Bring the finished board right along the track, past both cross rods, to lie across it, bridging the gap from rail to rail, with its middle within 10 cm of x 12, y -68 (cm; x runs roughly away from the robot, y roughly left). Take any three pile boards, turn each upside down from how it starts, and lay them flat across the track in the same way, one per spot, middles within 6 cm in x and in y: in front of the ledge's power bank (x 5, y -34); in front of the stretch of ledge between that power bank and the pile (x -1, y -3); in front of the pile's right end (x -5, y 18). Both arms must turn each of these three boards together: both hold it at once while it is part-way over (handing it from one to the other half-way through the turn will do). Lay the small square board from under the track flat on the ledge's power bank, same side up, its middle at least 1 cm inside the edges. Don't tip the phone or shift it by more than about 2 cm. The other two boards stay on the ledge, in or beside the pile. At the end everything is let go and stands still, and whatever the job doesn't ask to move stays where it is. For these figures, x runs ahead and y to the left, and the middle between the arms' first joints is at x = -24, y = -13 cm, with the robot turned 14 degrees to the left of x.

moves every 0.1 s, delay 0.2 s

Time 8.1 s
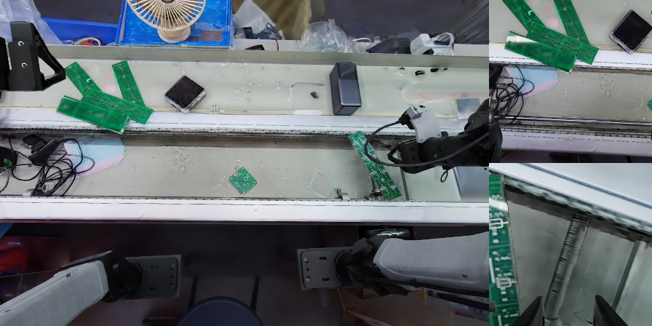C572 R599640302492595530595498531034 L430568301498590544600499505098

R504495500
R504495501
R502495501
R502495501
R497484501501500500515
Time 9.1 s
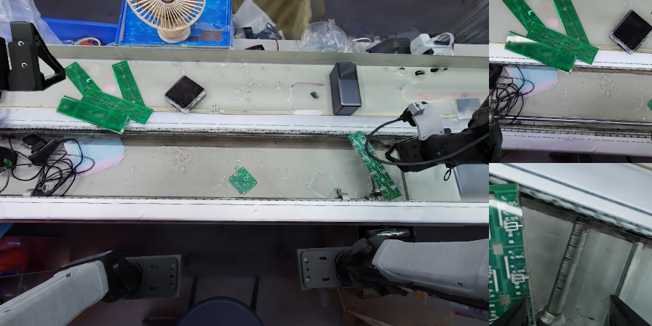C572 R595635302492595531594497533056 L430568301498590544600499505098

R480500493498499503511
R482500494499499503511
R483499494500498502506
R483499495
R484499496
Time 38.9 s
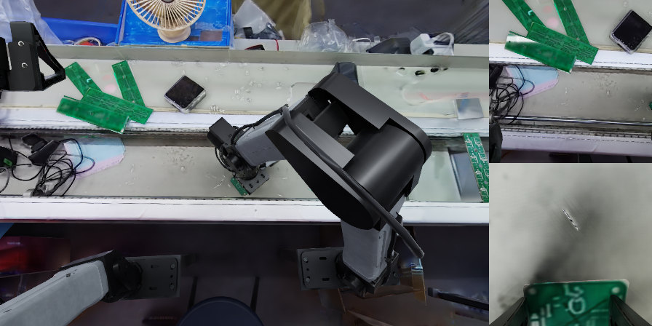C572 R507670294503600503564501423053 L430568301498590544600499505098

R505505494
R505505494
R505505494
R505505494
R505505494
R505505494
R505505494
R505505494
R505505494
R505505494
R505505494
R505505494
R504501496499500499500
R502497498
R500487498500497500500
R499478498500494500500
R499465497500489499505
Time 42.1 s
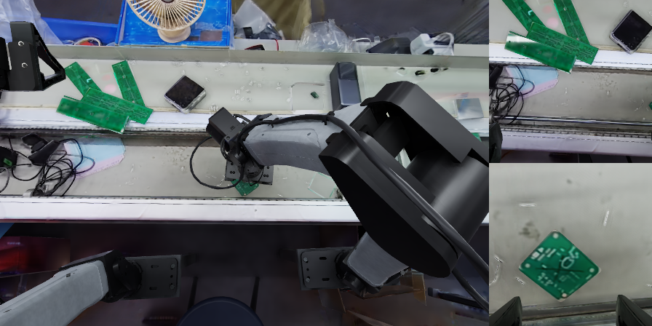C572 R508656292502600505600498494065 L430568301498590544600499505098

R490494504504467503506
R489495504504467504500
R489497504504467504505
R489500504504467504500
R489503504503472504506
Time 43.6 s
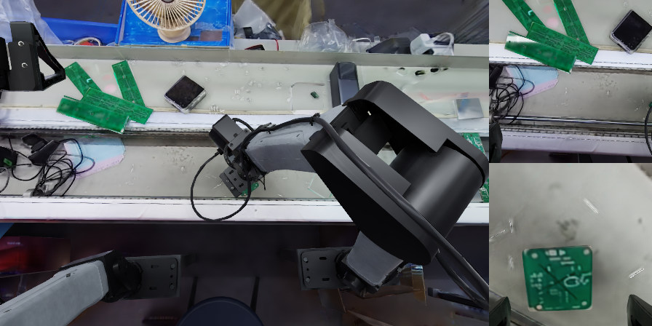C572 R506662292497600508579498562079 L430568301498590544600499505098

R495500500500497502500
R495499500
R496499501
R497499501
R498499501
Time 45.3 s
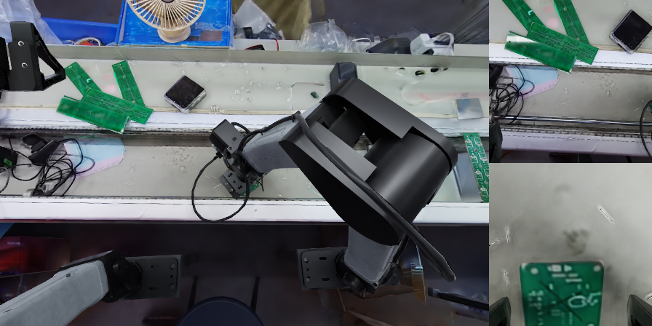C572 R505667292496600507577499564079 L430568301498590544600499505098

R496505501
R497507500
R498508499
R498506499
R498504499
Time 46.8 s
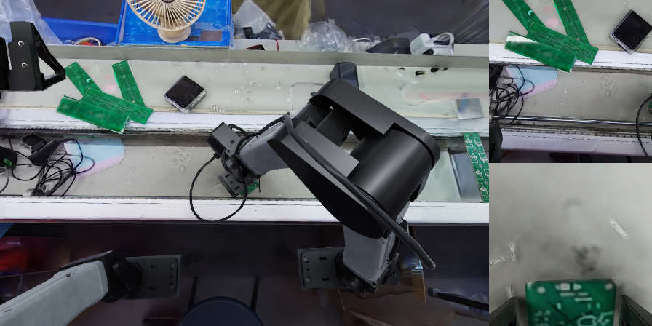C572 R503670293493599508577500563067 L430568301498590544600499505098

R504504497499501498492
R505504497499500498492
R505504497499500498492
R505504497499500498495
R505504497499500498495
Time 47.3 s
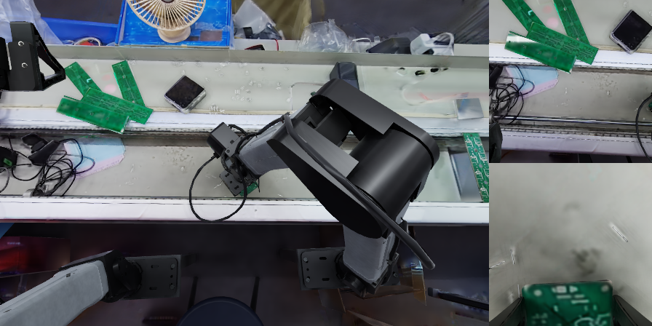C572 R502670293493599509578500563057 L430568301498590544600499505098

R505504497499500498506
R505504497
R505504497
R505504497
R505504497
R505504496
R505504497
R505504497
R502498499499500499500
R500492501500500500500
R500481502
R499471502
R498456503
R496444506501500501500
R495449507
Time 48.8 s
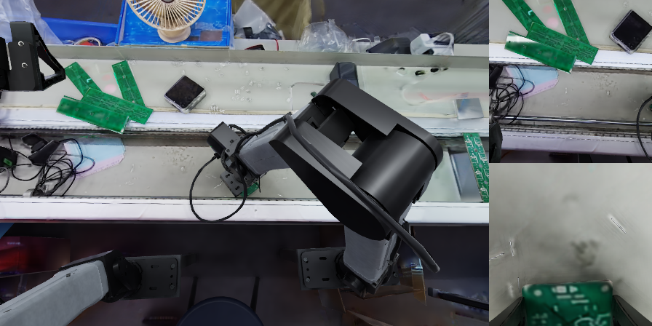C572 R503668292495600507578500563057 L430568301498590544600499505098

R498449503
R503451498
R504452497
R502447500
R502444500
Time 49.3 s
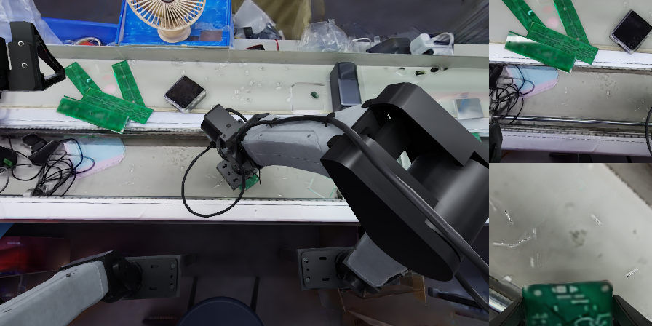C572 R502653294495600508578499563057 L430568301498590544600499505098

R503448500
R512450505500503500500
R521453510500505500500
R521462510500505500500
R526468514500506501500
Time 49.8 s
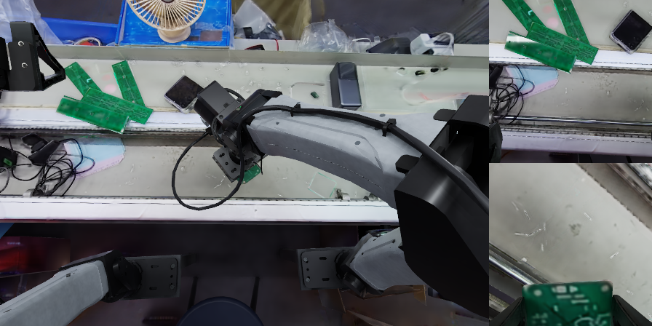C572 R502638295494599508579499562057 L430568301498590544600499505098

R528474517501506501500
R532476523501507501500
R533475526503507502500
R532474527503507503500 L495512506498493498500
R532475526503506502500 L491524511496486495500
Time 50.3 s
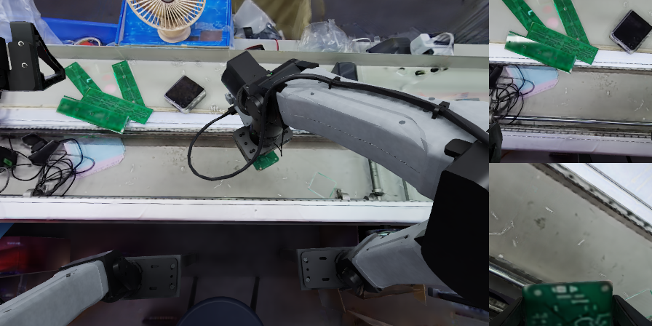C572 R513632302497600507586499551057 L430568301498590544600499505098

R531475527504507502500 L486534516494480493495
R531476527503506502500 L483539520494476493495
R532479526502506502500 L481537522495474493492
R532481525502507501500 L481536522496473494495
R532484524501507501500 L480535522496473494494
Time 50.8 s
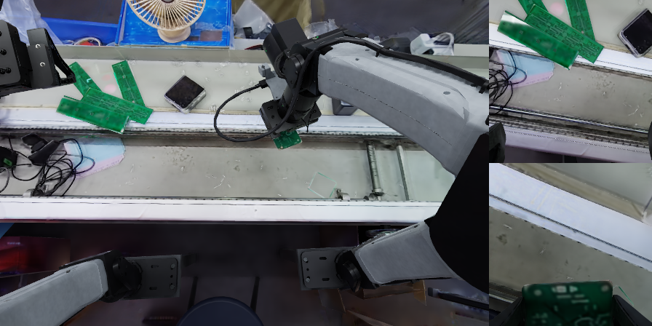C572 R527628314498600509592499538057 L427579305498593536597493522093

R531485523500507501500 L480536521496473494500
R532484524500507501500 L480537520495473494495
R533483524500507501500 L481537519495473494500
R533483523500507501500 L481538519495473493494
R532484522500507501500 L481539518494472493500
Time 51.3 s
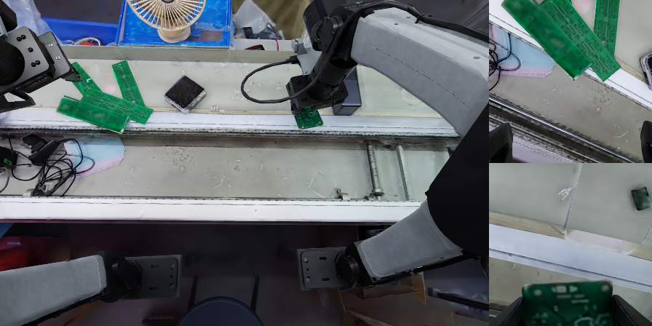C572 R540625325499599510597499525057 L422593313497596528585488551084

R532484521500507501500 L481539517494472493495
R532484521500507501500 L483539517493473493500
R532484521500507501500 L483537517494473494495
R533484521500507501500 L482534518495473494500
R522486512500504501500 L486521514497480496500
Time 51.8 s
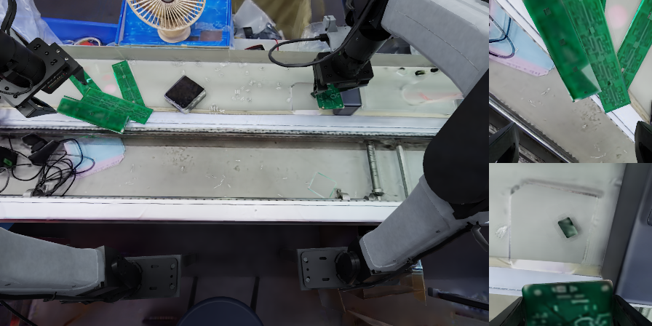C572 R552623335500599510599499513057 L416607318499598518566487574076

R519487510500504501500 L487518513498482497500
R518487509500504501500 L490516512498483497500
R519487512500504501500 L490519511497484496500
R515488508500503501500 L492516507497487496500
R511494503 L494515504497491497495
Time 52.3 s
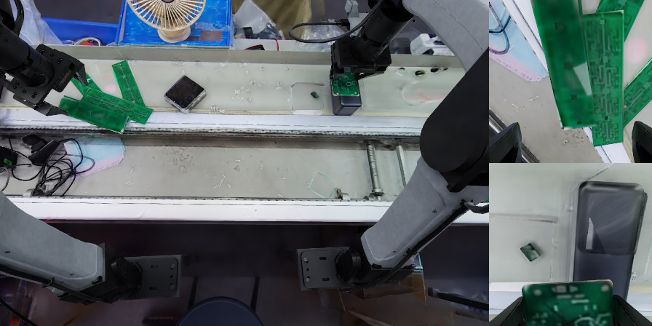C572 R563621343501599510600499503057 L411619324501599513543488589073

R507497500500501501500 L496512502498493498495
R506499501 L497512503498495499500
R506499502 L497513502498495499500
R506500503501501501500 L497514501498496498500
R507500504 L498514500498496498500
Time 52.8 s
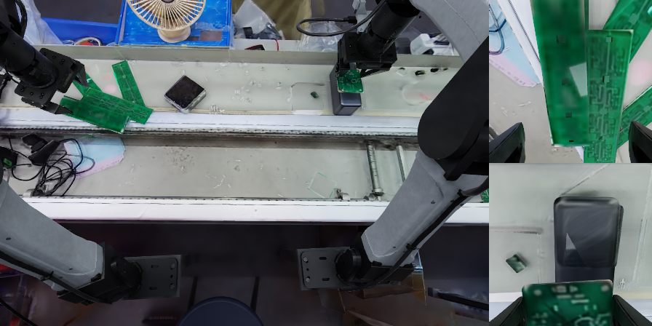C572 R566622345501600509600499500057 L409623327501599511535489593068

R506500504 L498515499497496498500
R506498504502501501500 L498515498496496498500
R505496503 L499514496496497498500
R503494502 L499510495497498499500
R503494501 L500507495497498499500
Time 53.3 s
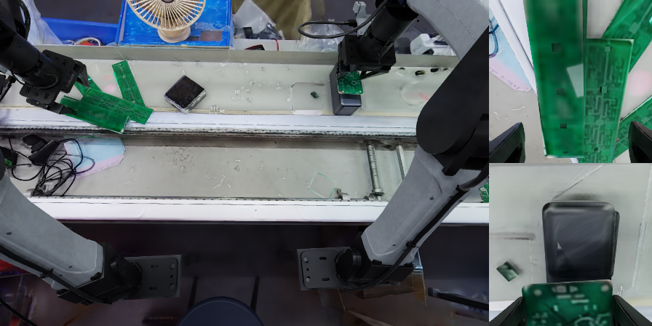C572 R568625346501600509600499499057 L409626328502599512532488594068

R502494501 L500507495497498499500
R502494500 L501507494497498499500
R502494500 L501507494497499498500
R501494500 L501506494497499498500
R501494500 L500505495497499499500
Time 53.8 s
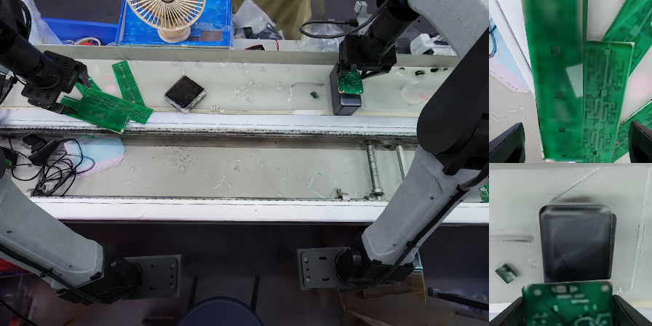C572 R568625346501600509600499498057 L408627329502599512531488594068

R500494501 L501504495497499499500
R500494500 L501503496
R500495500 L501501497
R500495500 L501500498
R500495501
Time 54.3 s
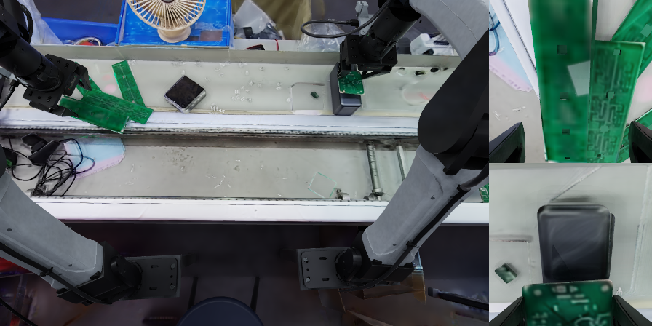C572 R568625346500600509600500498057 L408628328502599510530490595068

R500495500
R500495501
R500495501
R500496501
R500497501
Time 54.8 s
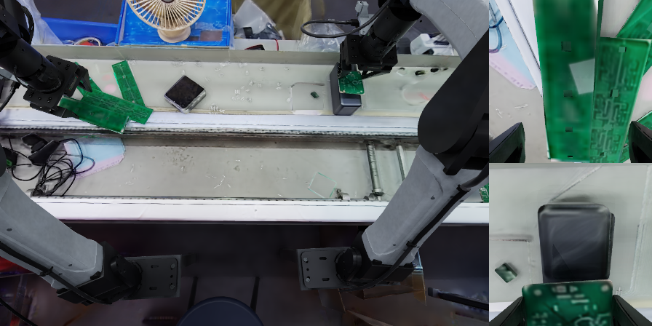C572 R568624346500600509600500499057 L409629327503600509530491595068

hold
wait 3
R502505500 L501510500500501500500
R503509500 L502518499500502500500
R504512500 L502523498
R504515500 L502524499500503500500
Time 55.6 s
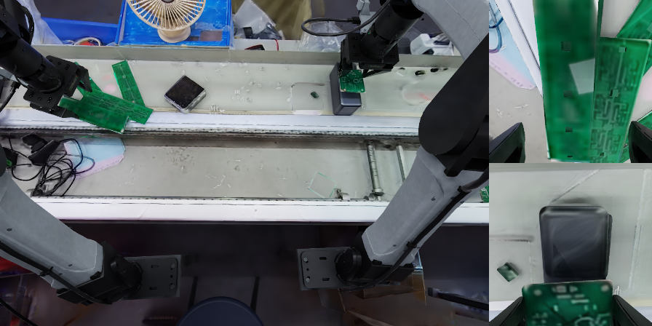C572 R569623347500599510600500499057 L409629327503600509530491595068

R503517499 L501520502501503501500
R502517498 L500516504502503501500
R501516499 L500512503502503501500
R501516498 L500511503502503501500
R500516499 L501512502501503501500
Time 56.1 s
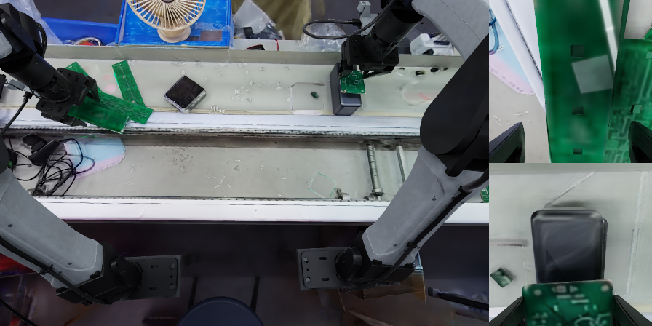C572 R570625347501599511600500498057 L409636326504600507530492595068

R500518498 L501513502
R500518497 L501513501
R500516497 L501510501
R500515497 L501507501
R500513498 L501504501
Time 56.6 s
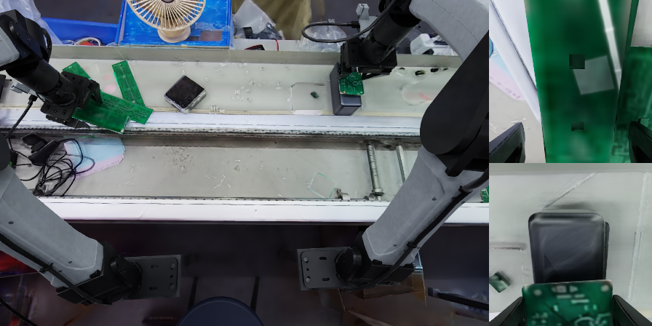C572 R570627347501599512600500498057 L409640326504600507530492595068

R500513497 L502504501
R500513497 L502504500501502500495
R500512497 L502504500501502500495
R500509498 L501503500501502500492
R500508499 L501502499500501500492
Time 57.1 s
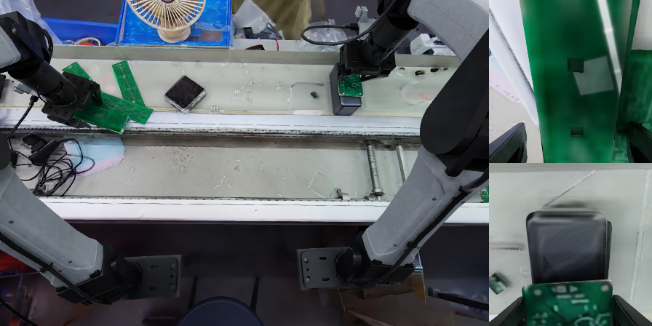C572 R570628347501599512600500499057 L409641326503600508531491595065

R500507499 L501502497499501500492
R500506499 L500502496498500501492
R500505499 L500502495498500501492
R500504499 L500502494497500501492
R500503499 L499502492497499501492
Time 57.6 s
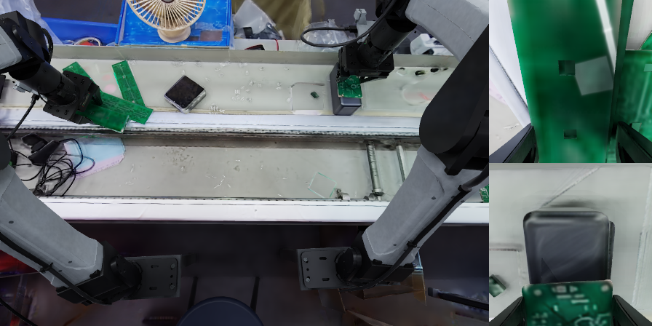C572 R570629347501599511600500499057 L409641328504599511532488594050

R500503499 L499502492497499501492
R500503499 L500502492497499501495
R500503499 L500502492497500501495
R500503499 L500502492496500501506
R500503499 L500502492496499501500
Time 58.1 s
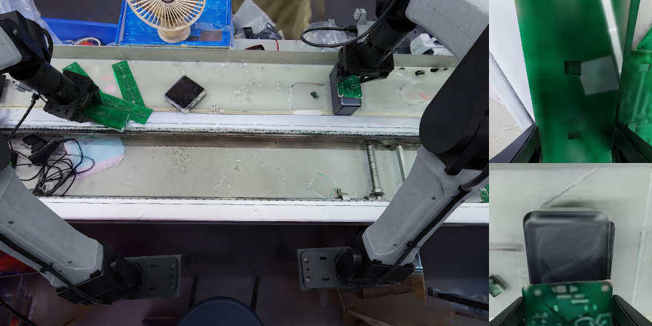C572 R570629347501599511600500499057 L409641328504599512532487594047

R500503499 L500502492496500501500
R500503499 L499502492496499501500
R500503499 L499502492496499500500
R500503499 L499502492496499500500
R500503499 L500502492496500500500
R500503499 L501502493497500500500
R500503499499500500519 L500502493497500500500
R500503499499500500519 L500502493497500500500
R500500499500500500512 L501502493497500500500
R500492501 L501502493497500500500
R500489502 L501502493497500500500
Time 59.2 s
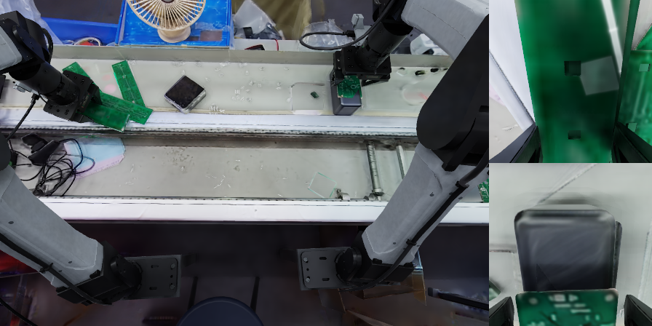C572 R570632346500600508600500498075 L409641328504599512532488594047

R500489502 L501502493497500500500
R500478502503500499513 L501498495495500501500
R500467502503500499513 L500494496494500502500
R496454501504501502500 L499491498494500502500
R492445499505502504500 L499489504496500502500
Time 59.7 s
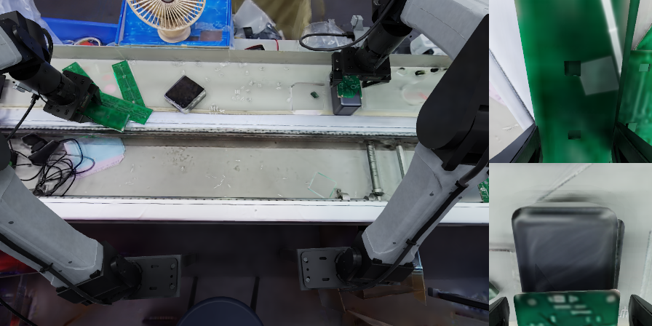C572 R570633346500600508600500499081 L409641328504599512532488594047

R491449496504502505500 L499488509
R480460491506504510500 L500489511
R469471487508506516500 L499490512503499500500
R460479484509508521500 L493488515504501500500
R456480489512508524500 L487485518505502500500
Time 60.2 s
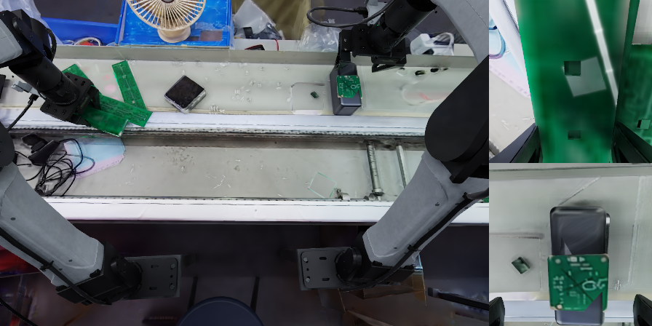C572 R567617346495599514600506497087 L409640324502600501533499594047

R454480496514508526500 L481483520506504500500
R452480499515507527500 L479482519506505500500
R452479500514506528500 L477485516505505500500
R452477501514506528500 L477488516505506500500
R452476502514505529500 L478491516505506500500
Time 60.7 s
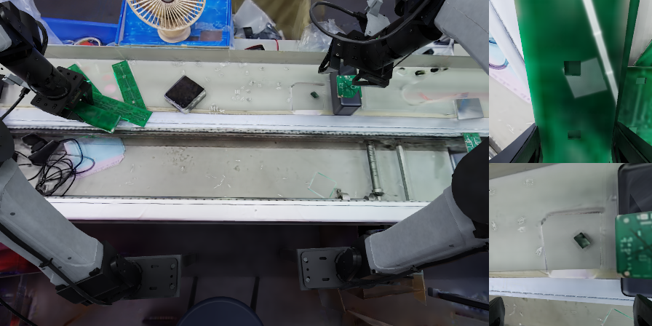C572 R553613337470592525594533490087 L405637326501600501536499593047

R453475501514504529500 L478492516505507500500
R454474501513503530500 L477493516505507500500
R455472502513502530500 L477493517505507500500
R456471502512500531500 L476493517505507500500
R457470501511498531500 L476493517505507500500
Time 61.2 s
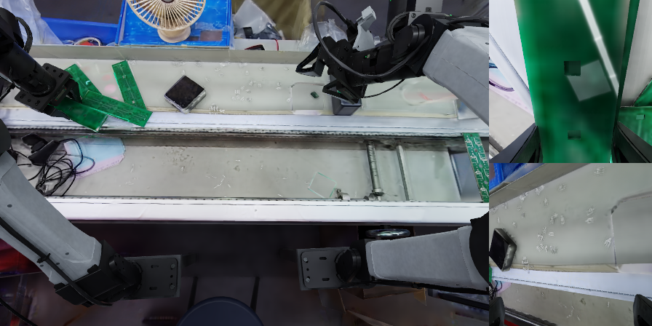C572 R537610333445575538577563489087 L397637328502600500542499591047

R458470500510496531500 L476492516506507500500
R458469499510495531500 L477492516506507500500
R458467498509493530500 L481495514506506500500
R459466497508491530500 L485498515506504500500
R461464497507488529500 L491501513505503500500
